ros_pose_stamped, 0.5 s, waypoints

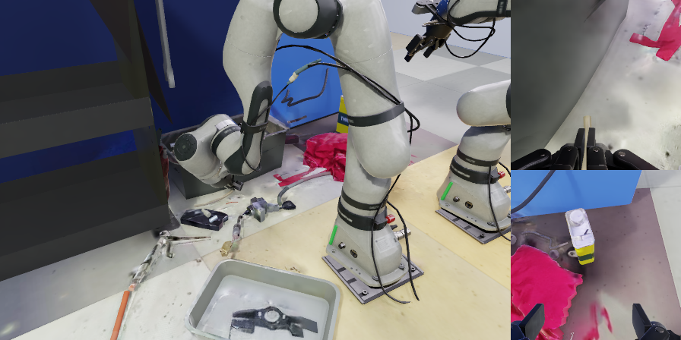R 347 -276 383, 47 -2 -88, 0 -100 2, 89. L 375 426 37, 40 -51 -76, -83 -55 -6, 7. Camera -510 787 724, 75 -38 -54, -45 -89 0
right_pose: {position: {x: 0.3466, y: -0.2759, z: 0.3830}, orientation: {x: 0.970, y: 0.003, z: 0.245, w: 0.012}}
right_gripper: {position: 0.0892}
left_pose: {position: {x: 0.3753, y: 0.4260, z: 0.0368}, orientation: {x: 0.822, y: -0.454, z: 0.316, w: 0.136}}
left_gripper: {position: 0.0074}

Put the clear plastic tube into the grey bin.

left_pose: {position: {x: 0.3613, y: 0.4029, z: 0.1726}, orientation: {x: 0.847, y: -0.414, z: 0.316, w: 0.110}}
left_gripper: {position: 0.0002}
